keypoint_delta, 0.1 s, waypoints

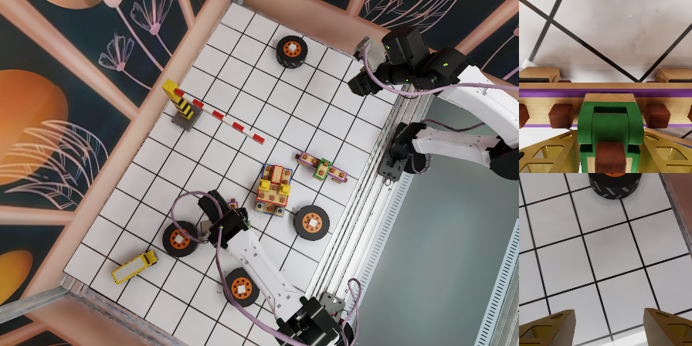R 284 742 419, -41 83 39, 69 0 72, 47. L -62 851 -5, 1 100 0, -13 0 99, 31. Camera 924, 0 98 18, 100 0 0

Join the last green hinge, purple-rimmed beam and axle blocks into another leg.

R500500500497500497504500503 L500525502514500492511501517
